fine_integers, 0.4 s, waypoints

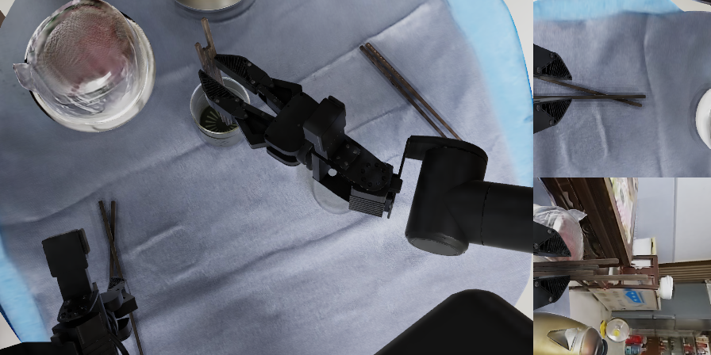R 507 -82 245, 93 34 -12, 34 -94 -4, 23. L 363 193 91, 36 -10 -93, -26 -97 0, 23. Camera 169 51 1253, 18 -11 -98, -52 -85 0
50742,-8203,24507,-21468,-3335,-18900,2277,36331,19296,9126,30085,-4008,5847,2272

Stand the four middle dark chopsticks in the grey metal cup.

50067,-8079,20721,-21526,-3310,-18846,1996,36320,19280,9121,30078,-4020,5814,2372
